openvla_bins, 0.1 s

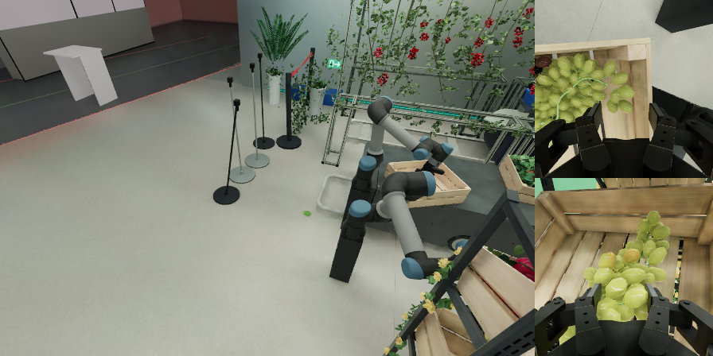R 643 469 751, -20 79 -58, -98 -13 17, 47. L 1047 20 1834, -32 74 59, -95 -23 -22, 54. Camera 1349, 0 -78 -63

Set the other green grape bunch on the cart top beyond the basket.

126 136 131 131 129 126 26 129 128 127 128 128 128 161
